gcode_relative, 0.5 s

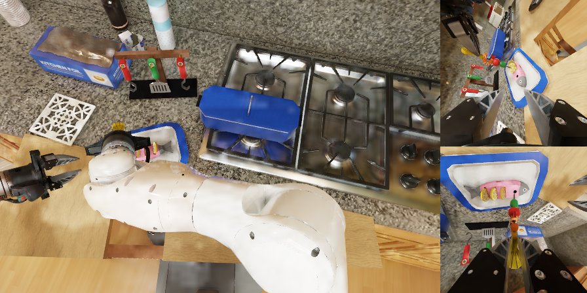R 482 229 196, 64 34 -69, -30 94 19, 11. L 411 371 118, 51 -70 -50, -61 12 -78, 39. Camera 174 -56 849, 40 2 -92, 5 -100 0

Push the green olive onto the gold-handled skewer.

T1 G91 G1 X-0.3 Y24.7 Z-5.8 A-5.6 B-6.9 C6.9 S0.0
T2 G91 G1 X-0.5 Y-0.3 Z-0.1 A0.0 B0.0 C0.0 S39.2
